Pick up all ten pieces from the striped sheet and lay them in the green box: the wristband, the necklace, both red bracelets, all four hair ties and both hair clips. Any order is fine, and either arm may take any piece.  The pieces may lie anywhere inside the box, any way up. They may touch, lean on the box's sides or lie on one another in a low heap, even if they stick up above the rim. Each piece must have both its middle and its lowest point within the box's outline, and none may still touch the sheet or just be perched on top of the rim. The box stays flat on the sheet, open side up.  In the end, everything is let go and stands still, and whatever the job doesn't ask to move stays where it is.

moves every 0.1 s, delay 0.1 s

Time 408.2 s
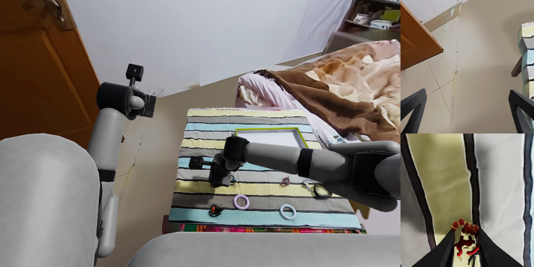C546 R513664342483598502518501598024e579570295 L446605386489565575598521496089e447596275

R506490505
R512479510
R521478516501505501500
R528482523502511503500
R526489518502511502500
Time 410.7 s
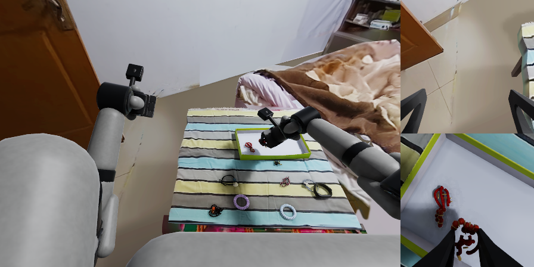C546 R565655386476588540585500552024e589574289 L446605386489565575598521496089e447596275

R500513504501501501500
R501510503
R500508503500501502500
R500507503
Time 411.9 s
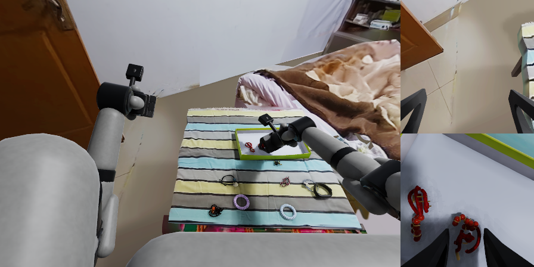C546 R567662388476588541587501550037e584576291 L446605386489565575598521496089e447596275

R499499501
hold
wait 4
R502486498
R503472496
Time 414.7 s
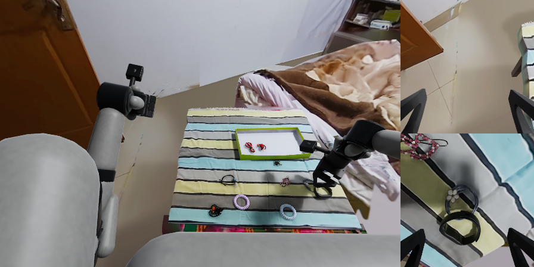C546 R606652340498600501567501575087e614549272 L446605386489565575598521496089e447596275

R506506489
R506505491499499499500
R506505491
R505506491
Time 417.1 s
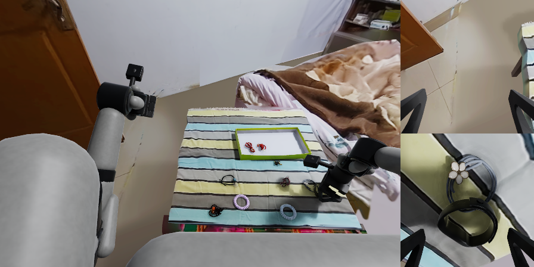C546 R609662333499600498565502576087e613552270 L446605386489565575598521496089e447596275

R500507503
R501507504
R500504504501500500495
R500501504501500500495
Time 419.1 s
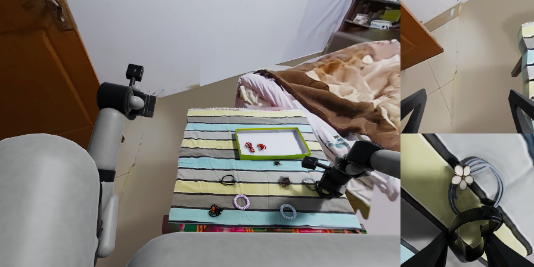C546 R609664334499600499565501576034e613554271 L446605386489565575598521496089e447596275

R500501500500500500492
R499501500500500500492
R500501500500500500492
R500501500500500500492
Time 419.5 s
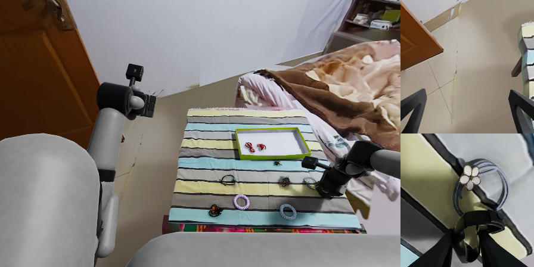C546 R609664334499600499565501576025e613554271 L446605386489565575598521496089e447596275

R500501500500500500492
R500501499500500500492
R500501500500500500492
R499501500500500500492
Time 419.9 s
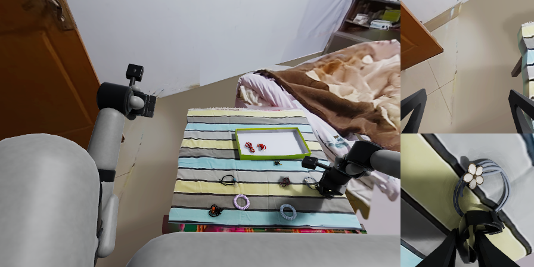C546 R610664334500600499565501576019e613554271 L446605386489565575598521496089e447596275

R499501499500500500492
R500501499500500500493
R499501500500500500493
R500501500499500500495
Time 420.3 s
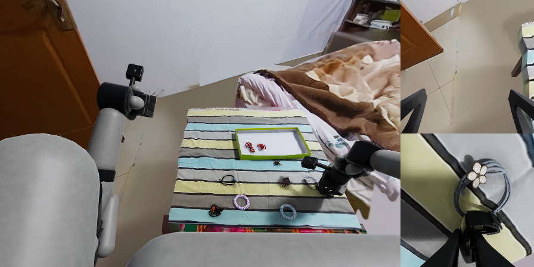C546 R609664335500600499565501576015e613554271 L446605386489565575598521496089e447596275

R500501500500500500494
R501500500500500500506
hold
hold
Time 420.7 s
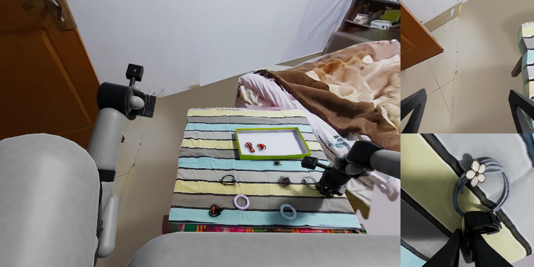C546 R609664335500600499565501576014e613554271 L446605386489565575598521496089e447596275

hold
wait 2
R498487503
R497474505
R492465519503504502500
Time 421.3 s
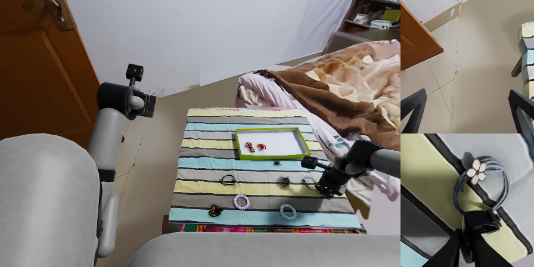C546 R607661335499600498565502576014e613553271 L446605386489565575598521496089e447596275

R490462532507509504500
R485470535509509505500
R487477534509508504500
R488484528507508503500
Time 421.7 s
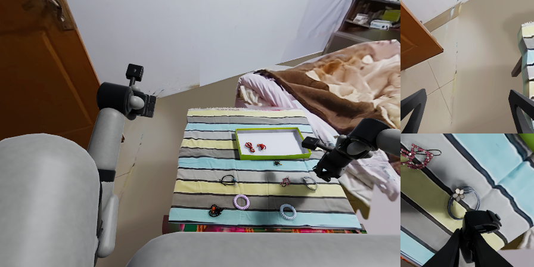C546 R603648348492599509575500567014e613550273 L446605386489565575598521496089e447596275

R483488530507508504500
R483488534507508504500
R485489532507508504500
R484492532507508504500
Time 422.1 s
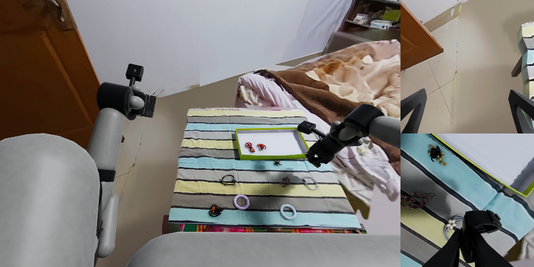C546 R597643359488598518581499559014e611553276 L446605386489565575598521496089e447596275

R484495533507508504500
R483496532506508504500
R481500532506508505500
R482504533507508505500
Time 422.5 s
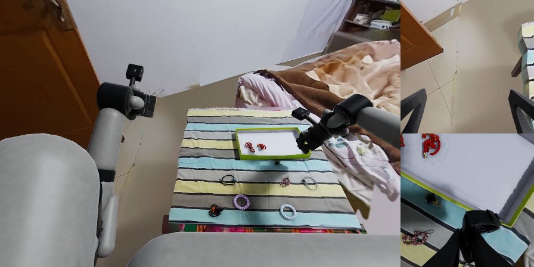C546 R591641373486595529587498549014e606559281 L446605386489565575598521496089e447596275

R483505531507507504500
R483515527507507504500
R486523524507508504500
R488526519505507504500
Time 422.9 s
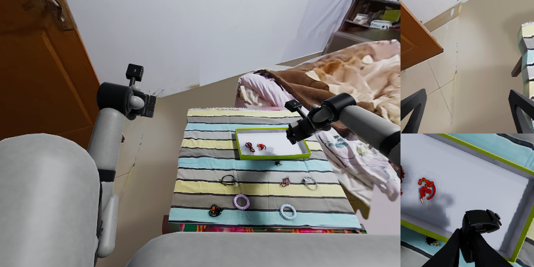C546 R586645385484590540592499539014e598566287 L446605386489565575598521496089e447596275

R491516511503504503500
R495512507502502501500
R499514505502502500500
R500516504
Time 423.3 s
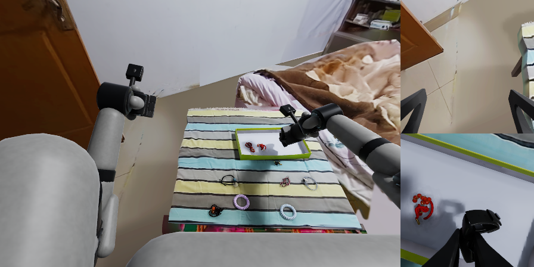C546 R584652387483589543594501535014e593570289 L446605386489565575598521496089e447596275

R498513503
R498510502501501501500
R498508503
R499508502
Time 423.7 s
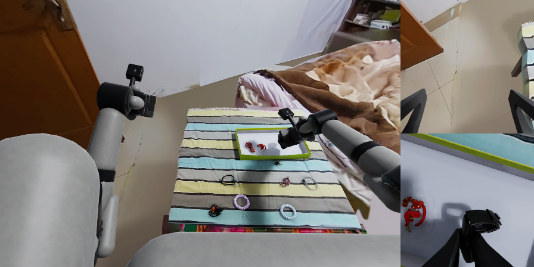C546 R584656388484588544594501534014e590572290 L446605386489565575598521496089e447596275

R498508501
R497507503
R498507502501500501500
R498503502501500501540
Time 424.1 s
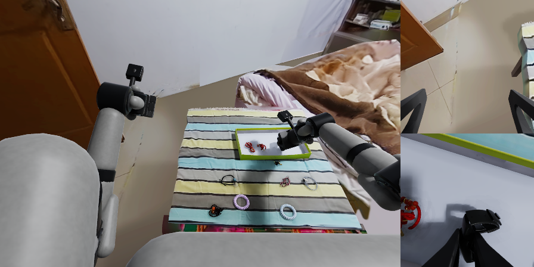C546 R584659388483588544594501534014e588573291 L446605386489565575598521496089e447596275

R498501502501500501540
R499502500500500500540
R499501500500500500523
R499501500500500500511
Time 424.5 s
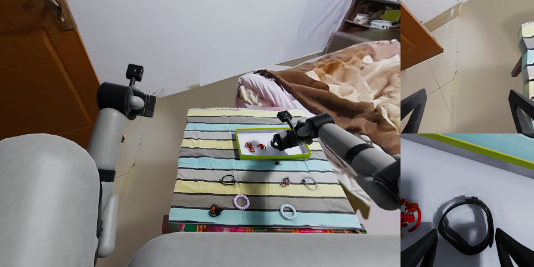C546 R584659389483588545594501534070e588573291 L446605386489565575598521496089e447596275

hold
hold
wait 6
R494490495
R489479489
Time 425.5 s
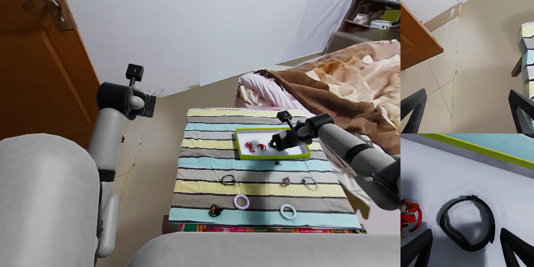C546 R581658388482588545594502533071e590573290 L446605386489565575598521496089e447596275

R485481481499496498500
R486490473497493495500
R484499471495492495500
R482500473495490495500
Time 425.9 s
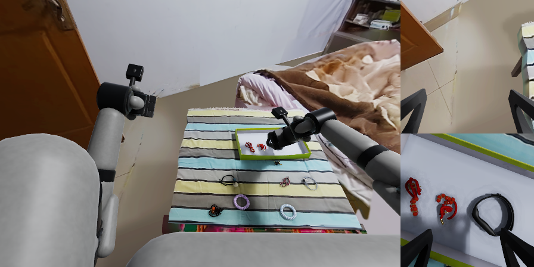C546 R573651381481589541591500542071e596573284 L446605386489565575598521496089e447596275

R481497474496488494500
R484497478497490495500
R485498479497490495495
R483498476497488494495
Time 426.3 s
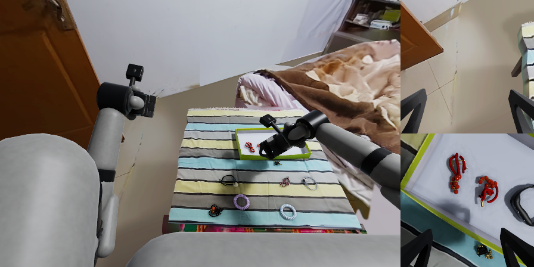C546 R564651370481592533583498555070e599571282 L446605386489565575598521496089e447596275

R482498478497489495492
R483497479497489495493
R482497477496487494500
R481498479496489496500
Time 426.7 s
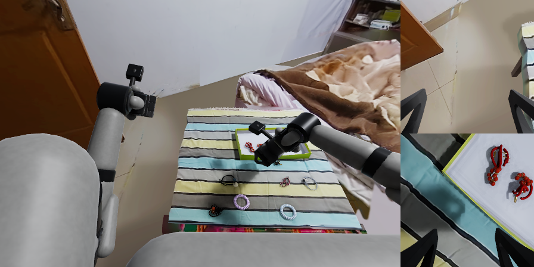C546 R554650360482595526572495569060e600568282 L446605386489565575598521496089e447596275

R481497480497489496500
R479498477496487494500
R479499478496488496500
R480498480497489496500
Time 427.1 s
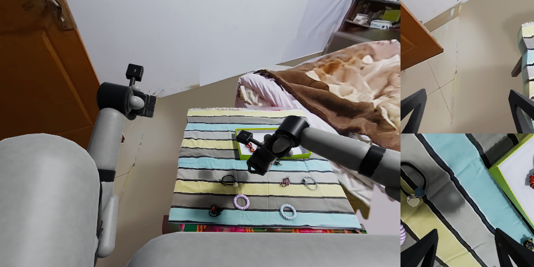C546 R547650351485597518560495580060e599566284 L446605386489565575598521496089e447596275

R476498477497487495500
R476499478496488496500
R477498480496489496500
R477498479497487495500
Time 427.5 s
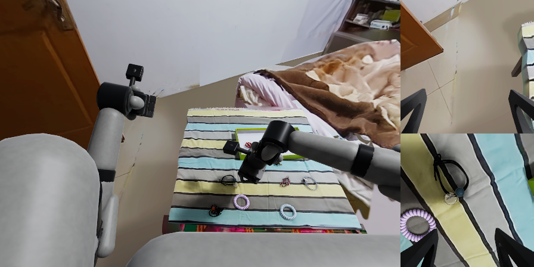C546 R539650343489599511546495589060e596564287 L446605386489565575598521496089e447596275

R476499479497488497500
R477500478496489497500
R478500478497487495500
R478501478497488496500
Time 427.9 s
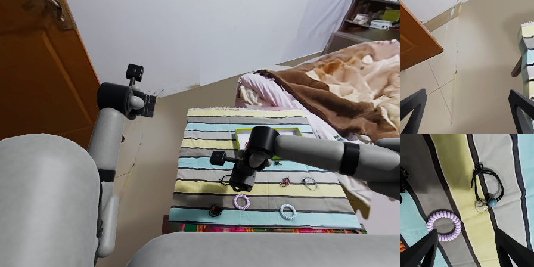C546 R527651332493600504527498596060e591562291 L446605386489565575598521496089e447596275

R478501480497489496500
R480502479496488494500
R479503479496489495500
R483503485498494498500
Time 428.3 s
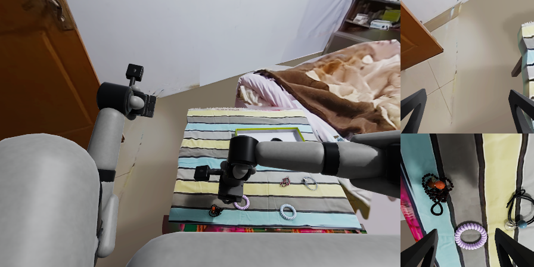C546 R519651324498600499513501599060e585562295 L446605386489565575598521496089e447596275

R490506489e490503504
R494508489e492504503
R494507490
R493505493501499499500
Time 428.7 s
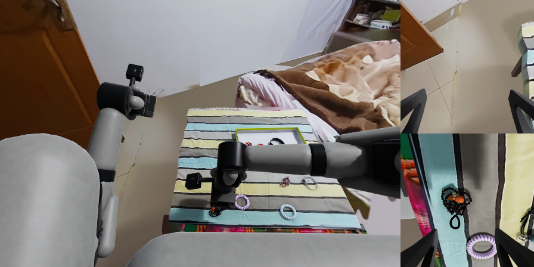C546 R515652321498600499511501599060e581563296 L446605386489565575598521496089e447596275

R497506493
R498506493
R499506494
R498506493e495499503
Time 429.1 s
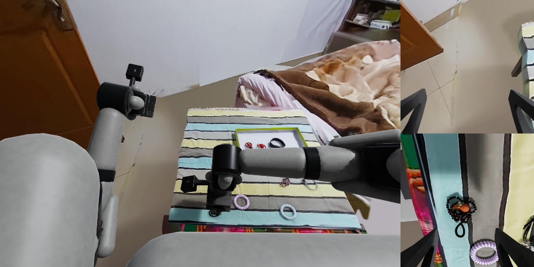C546 R513653319498600499511501599060e579565296 L446605386489565575598521496089e447596275

R499505494e495497503
R499503496
R500500503
R502501502
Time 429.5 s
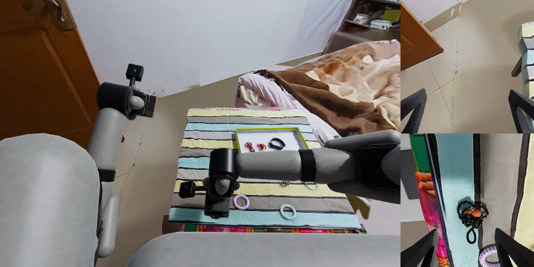C546 R512655316499600498511502599060e578566297 L446605386489565575598521496089e447596275

R502501502
R502501502
R502501502
hold
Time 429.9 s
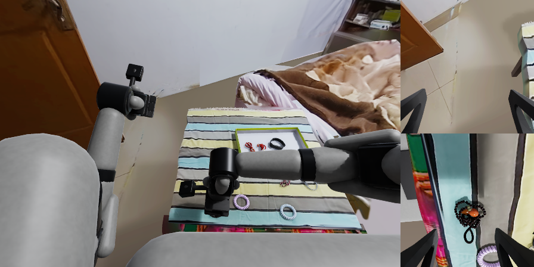C546 R512655317499600499511501599060e578565297 L446605386489565575598521496089e447596275

hold
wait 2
R500503501
R500506502499499500500
R499507502
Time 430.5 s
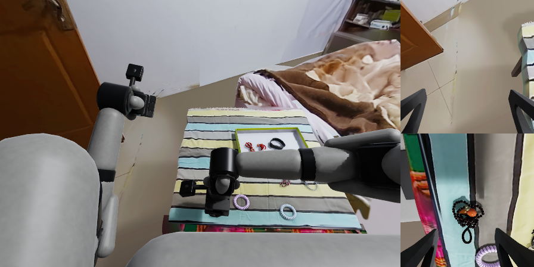C546 R513657318500600499511501599060e578565297 L446605386489565575598521496089e447596275

R498504501
R497504499
R498507498
R498509497e495499502
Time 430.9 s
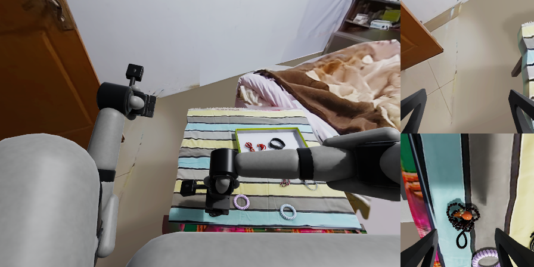C546 R513658319500600500510500599060e577565297 L446605386489565575598521496089e447596275

R498509496e494499503
R498507498
R497506501
R498507499
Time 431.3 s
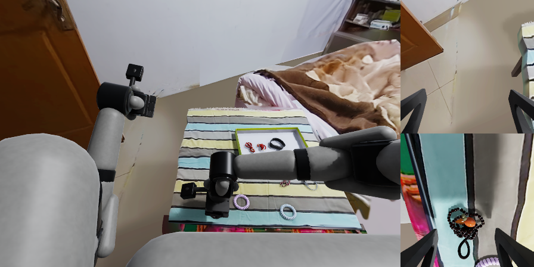C546 R513661318500600498511502599060e575565298 L446605386489565575598521496089e447596275

R498508499
R498509499
R497509497
R497507495
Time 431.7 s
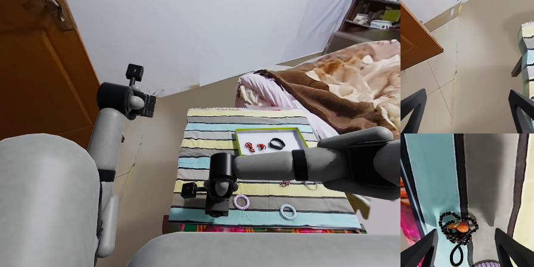C546 R513664320500600500511500599060e575566298 L446605386489565575598521496089e447596275

R497504496
R498503497
R498503497
R498504496
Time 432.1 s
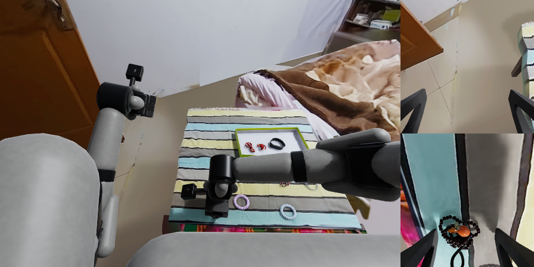C546 R513664320500600500510500599060e574566298 L446605386489565575598521496089e447596275

R498504496
R498504496
R497503497
R497503497
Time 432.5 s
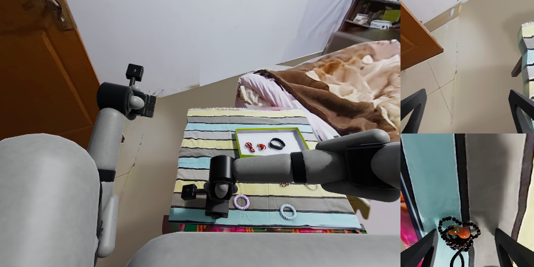C546 R513665320500600500510500599060e574566298 L446605386489565575598521496089e447596275

R497503497
R498504496
R498504496
R500500500500500500500
